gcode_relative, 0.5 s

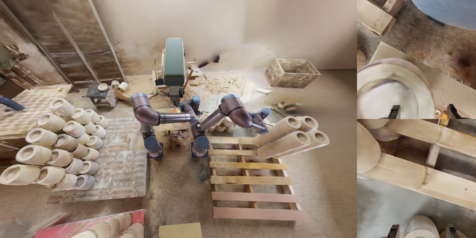R 243 -809 367, 0 1 -100, -25 97 1, 61. L 309 -172 456, -1 0 -100, -50 87 0, 61. Camera -340 -8 1534, 51 -1 -86, -1 -100 0

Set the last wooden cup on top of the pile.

T1 G91 G1 X0.0 Y0.0 Z0.0 A0.0 B0.0 C0.0 S60.4
T2 G91 G1 X-0.1 Y-0.1 Z14.1 A0.0 B0.0 C0.0 S60.0
